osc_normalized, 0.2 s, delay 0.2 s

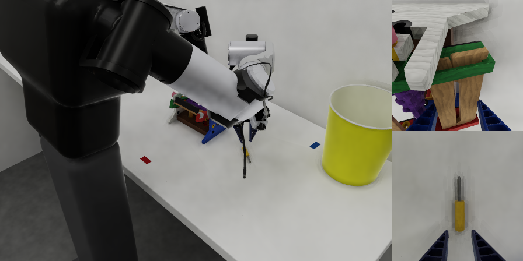R 391 -185 49, -9 -14 -99, -84 54 0, 27. L 430 25 69, -7 -35 -94, 99 5 -9, 47. Camera -364 -746 822, 54 56 -62, 72 -70 -1

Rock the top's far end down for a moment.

[0.000, 0.000, 0.000, 0.000, 0.000, 0.000, 0.49, 0.002, 0.004, 0.025, 0.012, -0.148, 0.000, 0.35]
